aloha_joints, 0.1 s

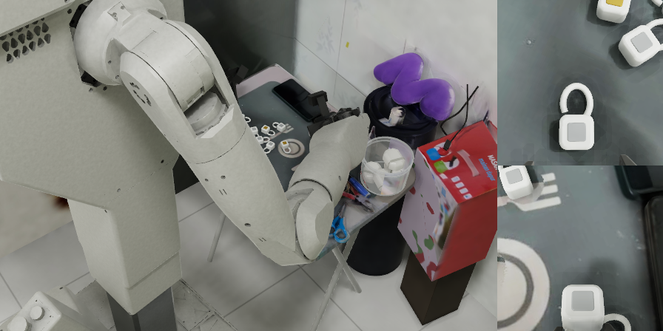R joints -14 -24 35 75 9 -20 49, 559 -62 48, 21 61 -77, 95 -32 1, 19. L joints 1 35 -28 -88 -4 26 44, 487 179 37, 26 -51 -82, -89 -46 1, 40. Torso joints -291. Base. Head 0 63. Camera -492 -886 1381, 47 48 -74, 72 -70 0
[0.026, 0.607, -0.485, -1.527, -0.076, 0.456, 0.775, 0.44, -0.252, -0.414, 0.606, 1.314, 0.153, -0.357, 0.852, 0.21, -0.291, 0.000, 0.000, 0.000, 0.000, 1.104]

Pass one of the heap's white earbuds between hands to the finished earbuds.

[0.038, 0.589, -0.496, -1.502, -0.083, 0.446, 0.768, 0.45, -0.261, -0.391, 0.616, 1.276, 0.159, -0.340, 0.841, 0.16, -0.291, 0.000, 0.000, 0.001, 0.000, 1.104]
